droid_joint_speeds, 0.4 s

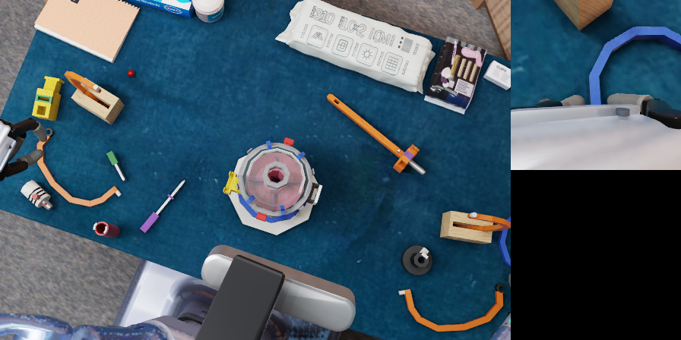R joints 25 -85 -2 -49 -45 49 21, 418 -574 25, 33 39 -86, 86 -49 11, 25, tips -23 83 133, -28 126 132, -29 84 76, -47 87 73, -63 88 64. L joints 6 -36 -7 -108 97 86 -22, 287 420 310, 33 -65 -69, 91 3 40, 15, tips 32 89 131, 37 125 129, 36 85 76, 53 87 71, 71 91 66. Camera 214 -22 1363, 16 6 -99, 35 -94 0

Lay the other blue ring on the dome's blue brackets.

[0.01, -0.10, 0.01, 0.11, 0.01, -0.02, 0.00, 0.75, 0.000, 0.000, 0.000, 0.000, 0.000, 0.000, 0.000, 0.000, 0.000, 0.000, 0.000, 0.000, 0.000, 0.000, 0.000, 0.00, 0.00, 0.00, 0.00, 0.00, 0.00, 0.00, 0.80, 0.000, 0.000, 0.000, 0.000, 0.000, 0.000, 0.000, 0.000, 0.000, 0.000, 0.000, 0.000, 0.000, 0.000, 0.000]
